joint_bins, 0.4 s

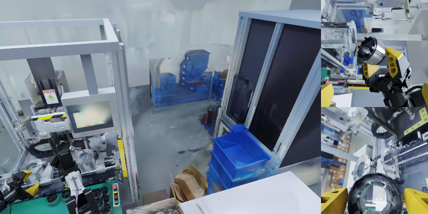R joints 19 80 64 -8 -11 50, 410 -57 282, 79 47 -39, 1 -66 -75, 60. L joints -15 61 31 27 27 -91, 323 64 280, 74 -67 -4, 5 -1 100, 94. Camera -448 -399 1104, 81 -24 -53, -29 -96 0

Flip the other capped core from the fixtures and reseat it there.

131 109 86 184 110 183 52 128 129 128 129 128 128 254
